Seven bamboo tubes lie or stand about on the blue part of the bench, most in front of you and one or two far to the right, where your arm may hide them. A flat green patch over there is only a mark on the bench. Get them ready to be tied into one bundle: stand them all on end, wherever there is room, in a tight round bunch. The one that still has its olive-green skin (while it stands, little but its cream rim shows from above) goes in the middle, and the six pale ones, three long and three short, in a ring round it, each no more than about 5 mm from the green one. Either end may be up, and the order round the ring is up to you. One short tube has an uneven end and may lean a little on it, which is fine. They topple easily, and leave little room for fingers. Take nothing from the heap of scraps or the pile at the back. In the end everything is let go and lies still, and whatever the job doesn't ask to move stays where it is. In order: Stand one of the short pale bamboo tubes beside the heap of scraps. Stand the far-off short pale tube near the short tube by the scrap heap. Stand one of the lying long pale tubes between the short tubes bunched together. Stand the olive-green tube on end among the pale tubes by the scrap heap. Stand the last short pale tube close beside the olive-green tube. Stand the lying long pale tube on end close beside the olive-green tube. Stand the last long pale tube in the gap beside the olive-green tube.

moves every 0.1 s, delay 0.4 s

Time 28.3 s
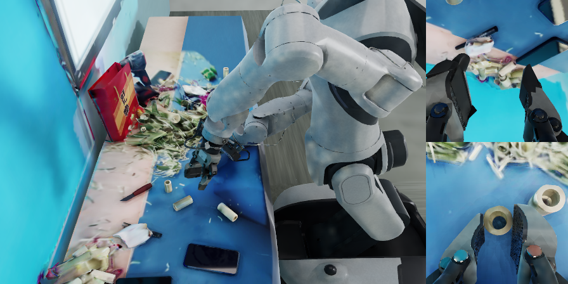C543 R488731481424563515520501598023e599684523 L487699421465590472558497419040e539575399

hold
R500501500501500501514
R500500500501500501509
R501501500500500500506
hold
hold
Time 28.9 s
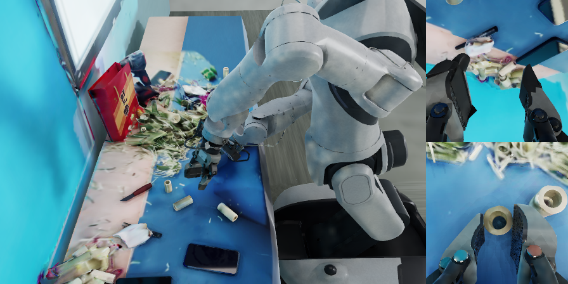C543 R488732482423562516520500598025e599684524 L487699421465590472558497419040e539575399

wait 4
R500492500500499500500 L499505504
R500485500500498499500 L499511508
R499479503500494498500 L498519514
R498476506500490496500e502502509 L497524518
R498476513500487494500e500503516 L497526520
R499480518499486493500 L497527520
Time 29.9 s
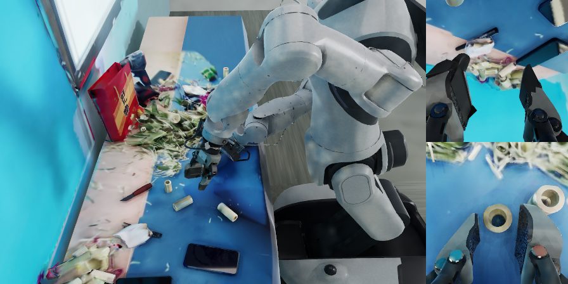C543 R488731482424563515519500598032e599685525 L487700422466590472558497419040e538576400

R498483521501485493500 L497526519
R497485520501487494500 L497524517
R496487516501491497500 L497518512e493521505
R497490514501492497504 L498515509e495518502
R498492512501492496500 L498513507
